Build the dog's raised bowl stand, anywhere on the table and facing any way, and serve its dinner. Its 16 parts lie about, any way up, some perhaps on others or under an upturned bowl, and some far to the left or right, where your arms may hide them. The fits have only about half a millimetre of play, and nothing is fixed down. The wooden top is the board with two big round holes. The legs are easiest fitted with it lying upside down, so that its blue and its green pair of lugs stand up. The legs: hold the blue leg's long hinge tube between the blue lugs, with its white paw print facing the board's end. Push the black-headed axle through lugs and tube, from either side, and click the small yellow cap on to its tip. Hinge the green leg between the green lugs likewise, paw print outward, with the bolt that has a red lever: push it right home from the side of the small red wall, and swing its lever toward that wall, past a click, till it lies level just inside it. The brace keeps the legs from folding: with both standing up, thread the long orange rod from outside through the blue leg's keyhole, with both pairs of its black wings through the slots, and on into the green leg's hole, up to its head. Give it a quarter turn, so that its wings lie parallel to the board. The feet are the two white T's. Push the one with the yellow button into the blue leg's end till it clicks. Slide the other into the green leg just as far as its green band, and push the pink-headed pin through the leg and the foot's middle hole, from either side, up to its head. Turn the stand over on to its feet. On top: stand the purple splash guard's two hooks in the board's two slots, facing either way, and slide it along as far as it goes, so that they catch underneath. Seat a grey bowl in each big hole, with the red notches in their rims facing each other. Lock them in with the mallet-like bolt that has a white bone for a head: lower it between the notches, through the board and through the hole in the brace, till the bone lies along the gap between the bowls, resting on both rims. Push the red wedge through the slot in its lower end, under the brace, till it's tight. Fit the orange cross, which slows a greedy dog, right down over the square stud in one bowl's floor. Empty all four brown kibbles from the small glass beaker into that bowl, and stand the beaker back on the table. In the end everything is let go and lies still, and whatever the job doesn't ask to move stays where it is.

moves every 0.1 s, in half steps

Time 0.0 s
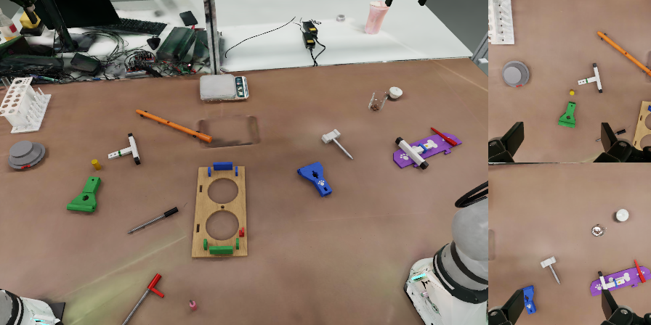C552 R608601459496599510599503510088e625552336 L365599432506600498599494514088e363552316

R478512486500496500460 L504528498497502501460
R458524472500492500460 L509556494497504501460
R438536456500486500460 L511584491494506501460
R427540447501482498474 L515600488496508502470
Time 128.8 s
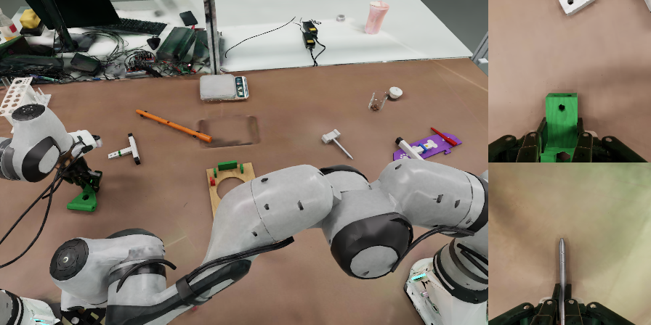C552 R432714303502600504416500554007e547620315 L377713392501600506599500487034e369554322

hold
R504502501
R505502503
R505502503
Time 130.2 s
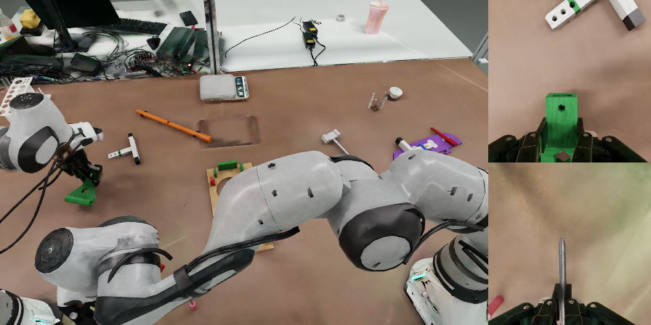C552 R437703306510599507414505550008e548613315 L380706393501600506598500478034e368551315

R568426516511472476493 L566442450500542500490
R581450520512470474493 L566462443498544499490
R586462526513468473493 L566472443498548499490
R574468530513472477493 L555474450498540499490
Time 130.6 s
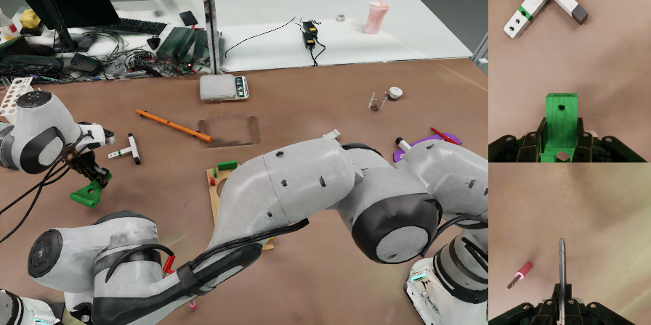C552 R450695308523596513409516538008e550604315 L390701389502600506590501456034e369549309

R576462534514468476493 L559474450498542499490
R580456539516466472493 L563472448498546499490
R563460532513472477493 L553472453499538497490
R563456535514470476493 L556474451498542496490
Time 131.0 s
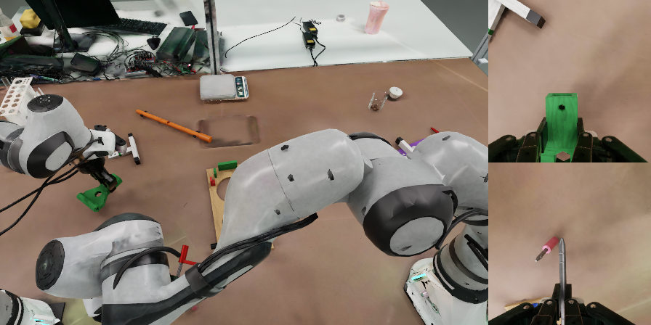C552 R461692311533592522408527528008e552599315 L398701385502600505580501440034e371549307

R567454540515466474493 L559474450498546496490
R552460534512472479493 L546474456499536497490
R554456538514470476493 L553476453498540499490
R558452543515466474493 L556476451498544499490
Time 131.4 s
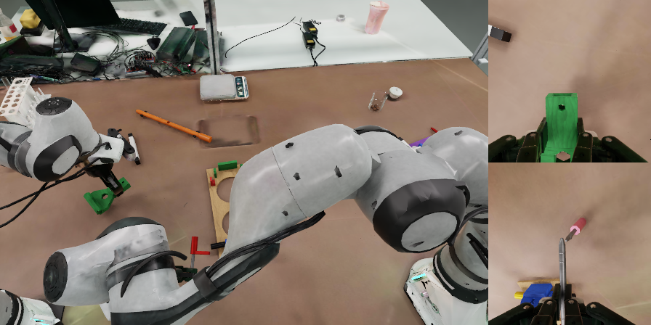C552 R470689316541586531409537518008e554595315 L405701382503600505567501426034e372549307

R565446550518462469493 L564476447498552499490
R570444551518458466493 L568478444497556498490
R570442551519458464493 L569480443497558498490
R568440550519458464493 L568482444497558498490
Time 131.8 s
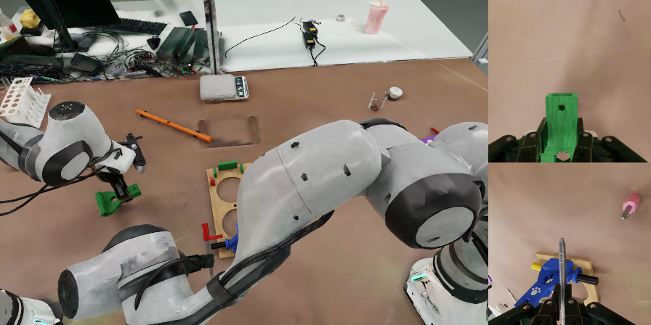C552 R481685323549575544415552505008e556591315 L414701377504600503545501411034e374549306

R567440551519458464493 L569482447497558498490
R564438552519458464493 L570484448497558498490
R562438555519456464493 L573488448497558498490
R560436554519456464493 L576490450497558498490
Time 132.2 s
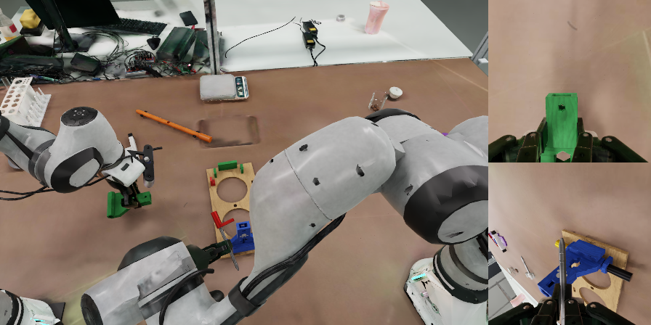C552 R491681329552564557425565496008e559586314 L422701372505600503522502402034e375549305

R560434554519458464493 L580494452497558498490
R560434554519458464493 L583498454496558499490
R557432555519458464493 L589504453496556499490
R556432556517458463493 L593508454496558499490
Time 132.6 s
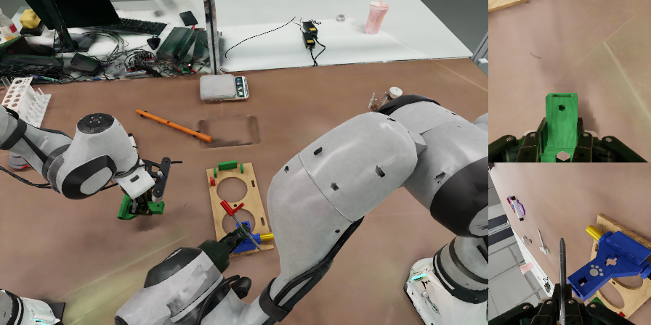C552 R501676337550549571439579489008e563580313 L432701367505600502494502400034e378550305

R555432555516458465493 L593520454496556499490
R551434553516460465493 L592530455496556499490
R536442543512468474493 L573528466496544499490
R536442543512468474493 L549536480497530501490
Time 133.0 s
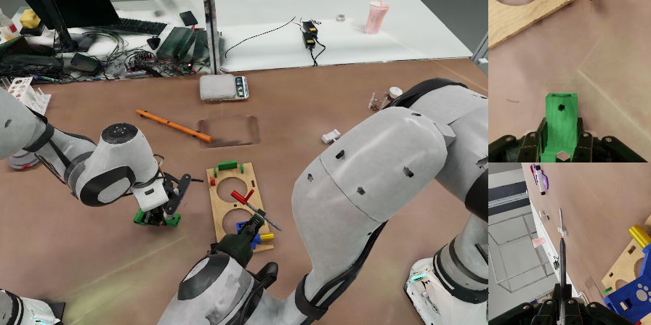C552 R512670345544533584458590486008e570572313 L445706360505600498468500405034e384552311

R536440548512466472493 L528544490498520499490
R538438554514460468493 L515538496500514500490
R543436558513458466493 L509530497500510500490
R545434559513458466493 L507516500500508500490
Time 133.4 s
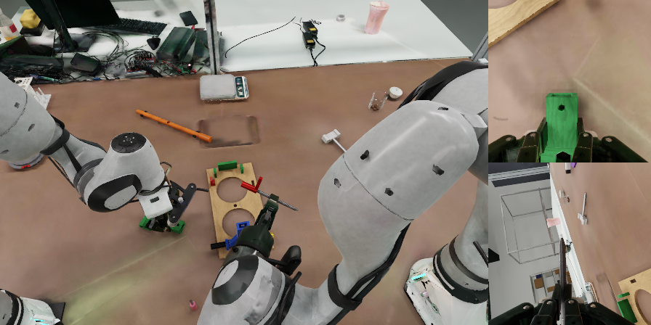C552 R520665353534520592477596488008e577566313 L446713359505600497463499407034e388555317

R547432560512458467493 L509506501500506500490
R527442542508468477493 L509498501
R525438543508468477493 L507498500
R521434545508466474493 L507498500
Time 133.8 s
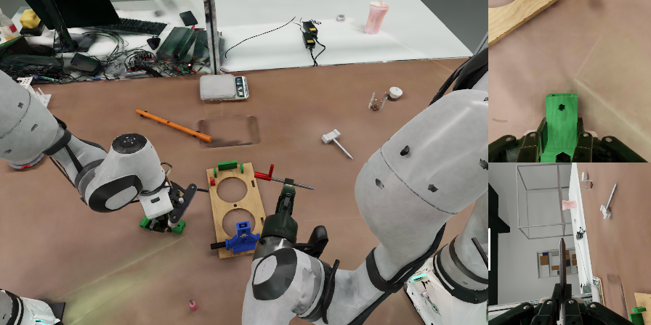C552 R529659361523510597493599491008e586560312 L447713359505600497463499407034e388556317

R509442537506470480493 L507498500
R511436545507470478493 L507498500
R509428552508468477493 L507498500
R502430547507470478493 L507498500
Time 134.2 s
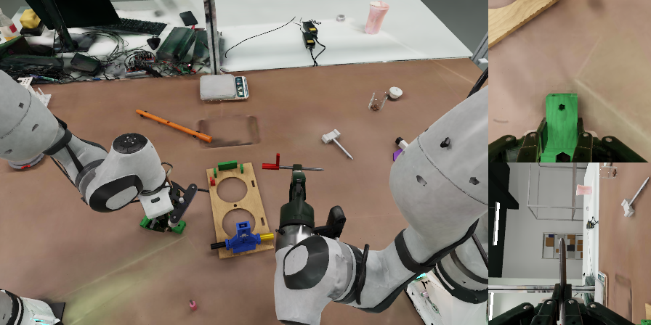C552 R534654369511504599506600495008e596555312 L447713359505600497462499407034e389556317

R477430542509472479493 L506498499
R451430535508472481493 L504498498
R431434529508474481493 L501498496
R428444522505480484493 L499498497
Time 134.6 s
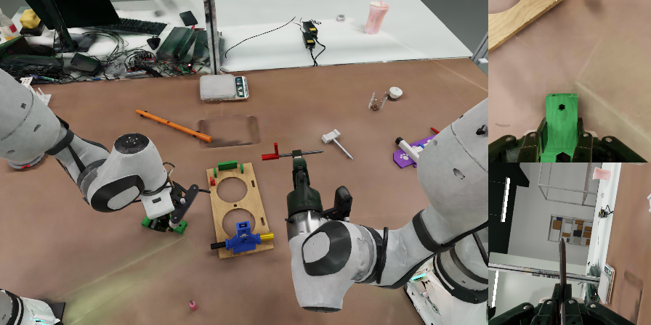C552 R533648375500499600517598501008e604552311 L448713359505600498461500408034e389556317

R431452514505484489493 L498498496
R434458509506486492493 L497498498
R436460506503488495493 L497498498
R438462502503490495493 L497498498
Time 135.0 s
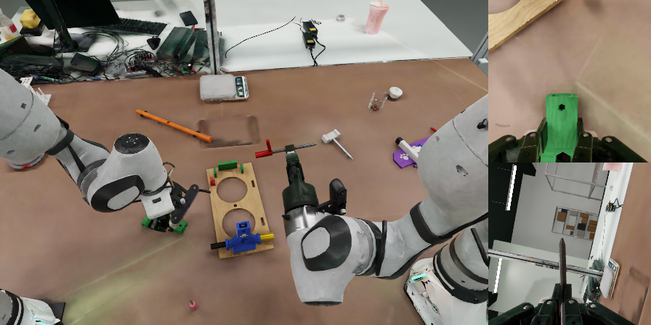C552 R529647377495498600522597504008e605552311 L448713359505600498460500408034e389556317

R440462504502490497493 L497498498
R438462502502492497493 L497498498
R437462504502492497493 L497498498
R439460505501492498493 L497498498
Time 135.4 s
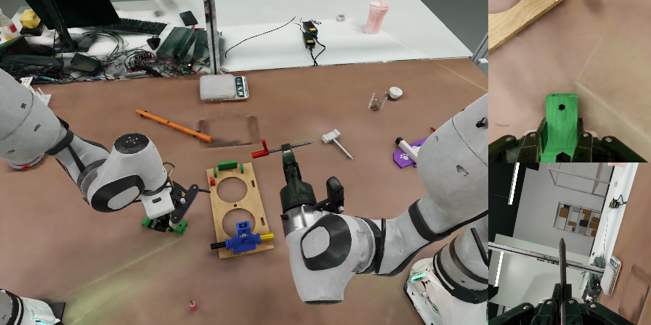C552 R526646377492497600525597505008e605552312 L448713359505600497461500408034e389556317

R442462505502494501493 L497498498
R447464504 L497498498
R451466501 L497498498
R452466500 L498498496
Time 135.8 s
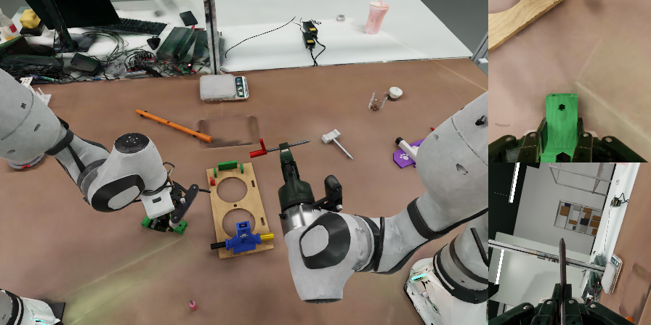C552 R525645377491496599525597506008e605552312 L448713359505600497461499408034e389556317

R454466501 L498498496
R461472501
R473482501
R487492498
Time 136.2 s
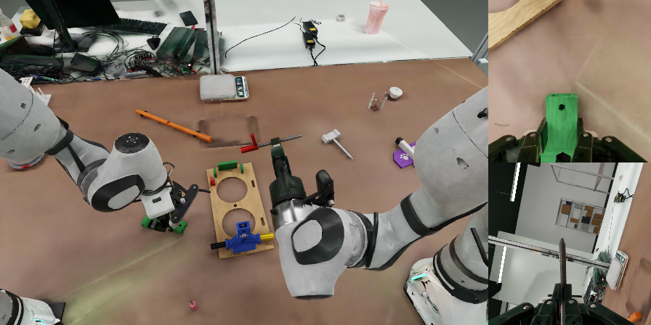C552 R520641378490496599524597506008e605552312 L448713359505600497461499408034e389556317

R497500498
R502504497
R502504497
R502504497
R504504498
R504504498
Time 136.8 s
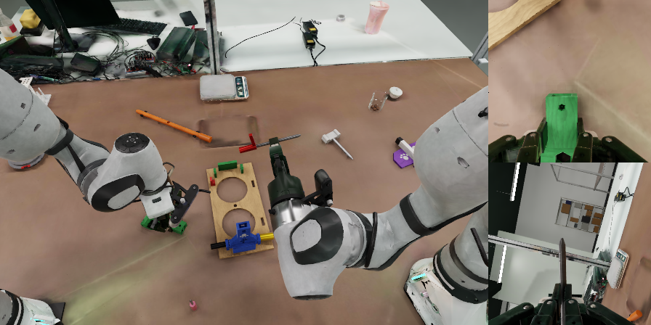C552 R519641377489496599524597506008e605552312 L448713359505600497461499408034e389556317

R506504499
R504504501
R504502501
hold
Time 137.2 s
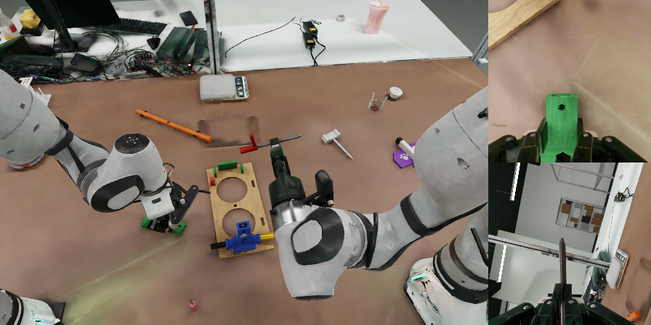C552 R520641377489496599525597506008e605552312 L447713358505600497461499408034e389556317

hold
L502498504
L502498504
L502498504
L502498504
L502498504
L502500504
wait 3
L501500503501500498518
L501500503501500498518
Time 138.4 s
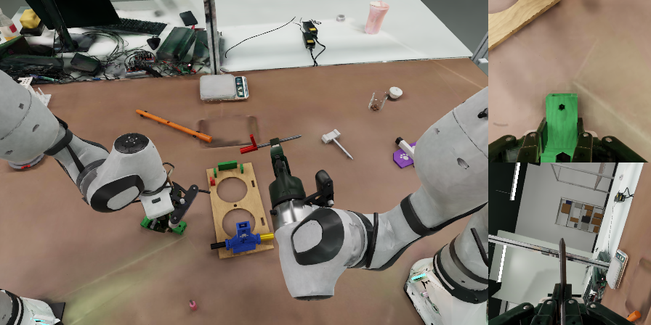C552 R520642377489496599525597506008e605552312 L448713359505600497461499408037e389556317

L501500503501500498518
L499502502500500500513
hold
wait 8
R479508510503492495493 L499474502
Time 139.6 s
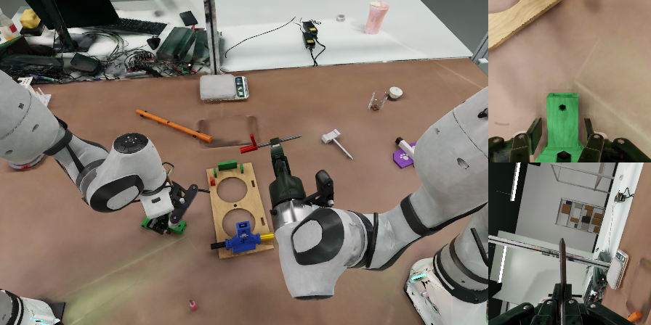C552 R519641377489496599524597507008e604552312 L448713359505600497461500408052e388555316

R457518522507486490493 L497446501
R439530534508478484493 L498418506491498496500
R430544545510474478493 L496396509481496492500
R441548542507478478493 L497404512481496492500
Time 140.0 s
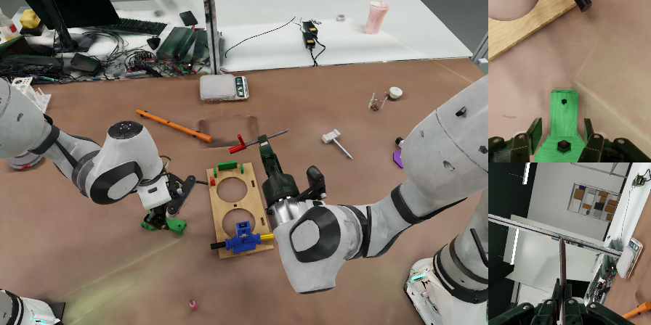C552 R511642381476490597527595517008e601553314 L447705359508599492463495407052e384553312

R439552546508476477493 L502412526475494491485
R429550546509474475493 L512422532467492488485
R441540538507480478493 L517444528472494488485
R444540542506484480493 L525450538467494485500
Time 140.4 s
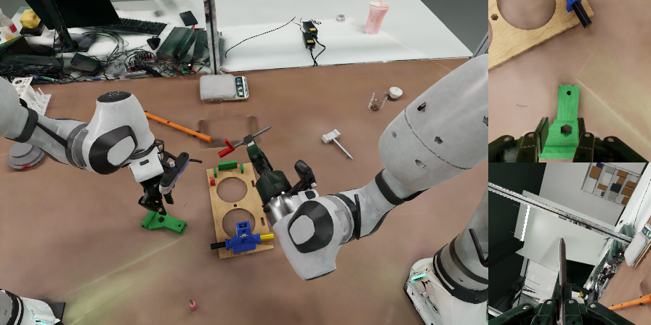C552 R503647385462486591532591527008e596555319 L446694363513597480468485407037e380550308

R436538542506484480493 L527452542462492485500
R445530533504490483493 L530454549454490482500
R463524531502496487493 L532456560451490480500
R476518522499502490493 L536462565449488479500
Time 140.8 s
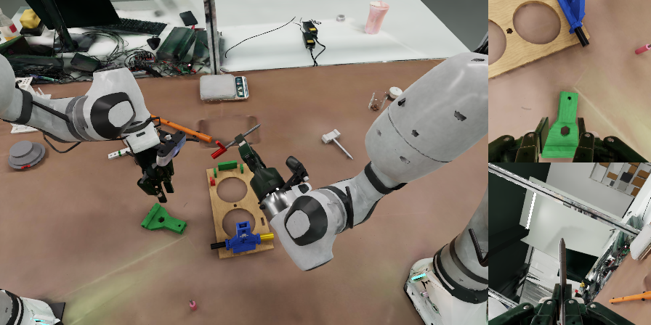C552 R498649388455485588534589532008e592557321 L448686367520591465471472409037e379551311

R483514515498502492493 L538468566448488477500
R486512514498504492493 L538472566448488477500
R488510514498504492493 L536474565448488477500
R488510514498504492493 L535474566448490477500
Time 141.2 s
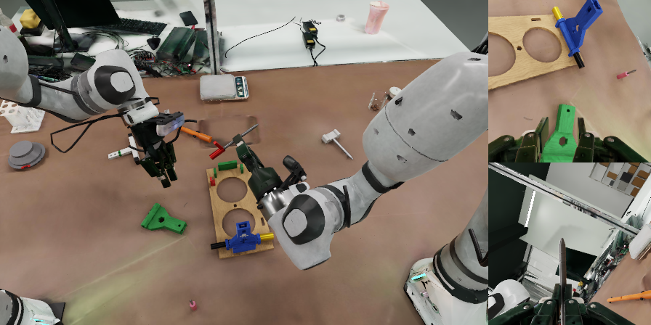C552 R497650389455486588535588532008e592557322 L450680374532578446474453416037e379557325

R494510513 L535472566449490476500
R497508508 L534470568449488476500
R501504503 L533472570449488479500
L531470569448486480500
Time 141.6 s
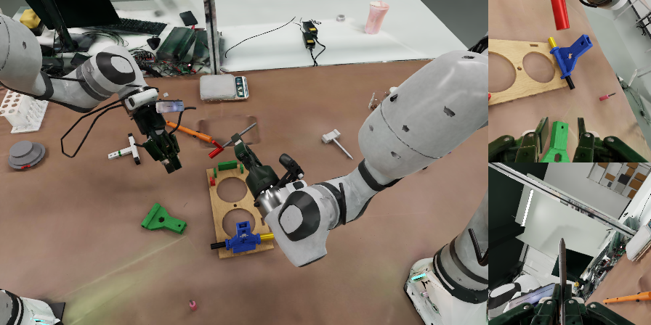C552 R496651391456488589538587531008e591558323 L454674382545557431472435429037e378567340

R502498497 L530470570447486482500
R502498497 L532468571447486482500
R502498497 L531468573447486482500
R502498497 L534464575447488482500
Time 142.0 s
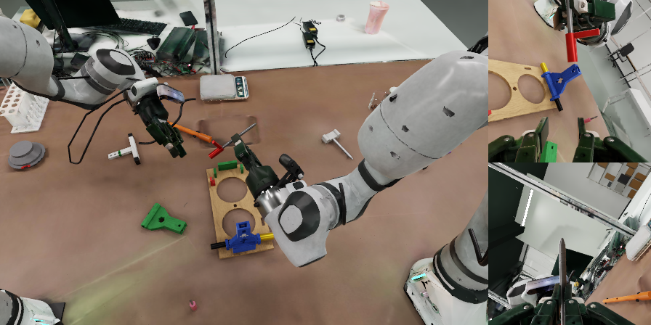C552 R495652391456488589538587531008e591558323 L457668391556534424471423444037e376579352

R502498497 L537462575447488482500
R502498497 L544460568449490483500
R504498498 L545464556455490485500
R504498498 L543470543461492486500
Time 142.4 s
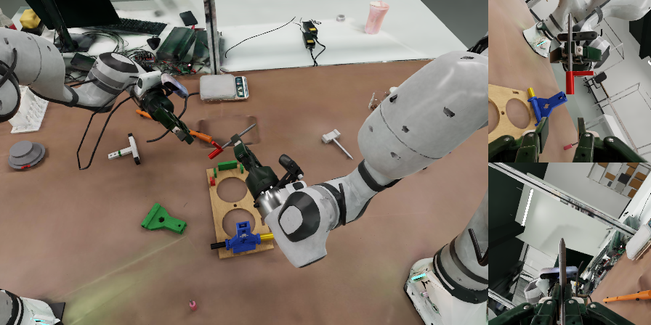C552 R495652390456488589538587531008e591558323 L463662399563512423467415460037e374591360

R504498501 L531480530472496491500
R504498501 L524488511482500495500
R504498501 L520494499487502498500
R504498501 L517496492490502501500
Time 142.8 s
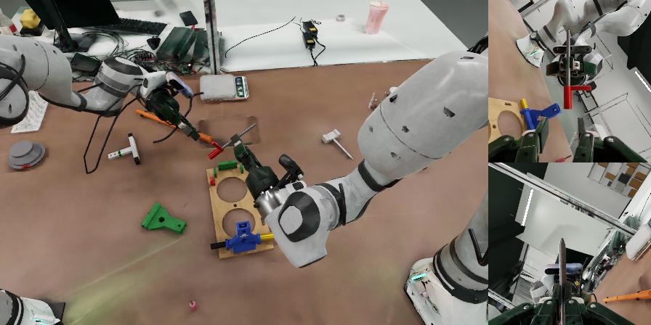C552 R495652390456488589538587531008e591558323 L467660400564504424464413465037e375596362

R504498501 L517498489490500501500
R504498501 L516502487490500501500
R504498501 L515506484492500502500
R504498501 L517508482492500502500
